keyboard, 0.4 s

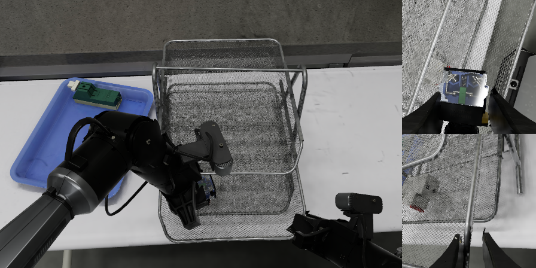R 180 620 248, -46 58 67, 85 50 15, 17. L -10 547 271, 36 92 13, 31 1 -95, 37. Camera 735, 0 82 58, 100 0 0

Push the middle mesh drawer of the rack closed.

R> s4 x4 L> d12 s1 k1 x4
